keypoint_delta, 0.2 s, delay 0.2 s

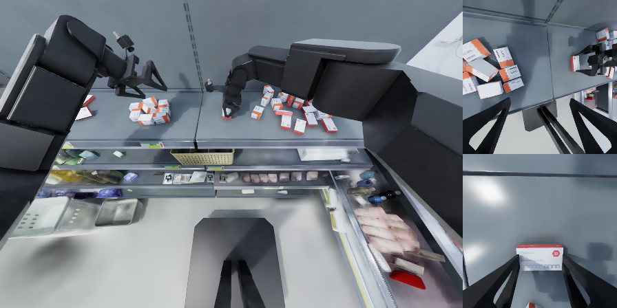R -17 390 453, -27 96 -1, -1 0 100, 63. L -256 258 389, 38 87 32, 92 -36 -13, 99. Base. Camera 409, 0 86 51, 100 0 0

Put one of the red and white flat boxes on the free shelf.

R499502499500499504500499495 L500500500
